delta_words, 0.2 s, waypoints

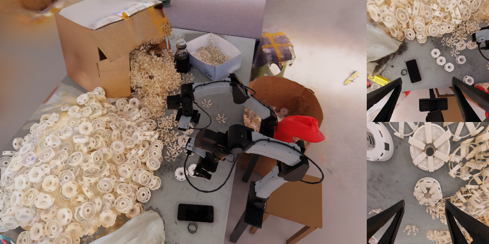R 28 1101 855, 6 100 0, -97 6 23, 78. L 66 864 477, -41 90 16, 34 -2 94, 98. Camera 1162, 0 79 62, 100 0 0

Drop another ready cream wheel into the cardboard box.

R left 4 up 12 tipleft 3 close 1
